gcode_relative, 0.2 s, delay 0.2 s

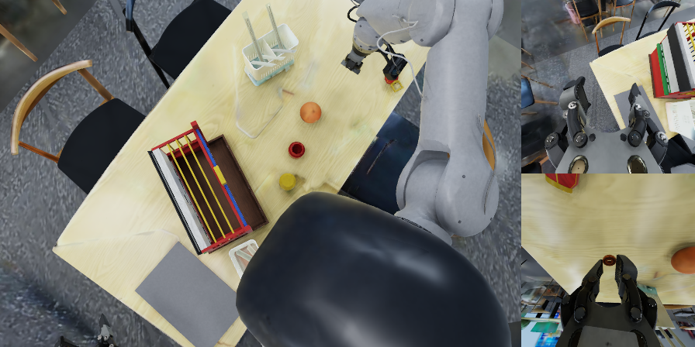R 283 -571 63, 0 -1 -100, -3 100 -1, 22. L 378 355 300, 80 -34 -50, -40 -92 0, 72. Camera 196 -3 1179, 10 -13 -99, -80 -60 0

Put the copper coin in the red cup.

T1 G91 G1 X-10.0 Y13.8 Z0.3 A-0.1 B0.0 C0.0 S13.1
T2 G91 G1 X0.0 Y0.0 Z0.0 A0.0 B0.0 C0.0 S72.2
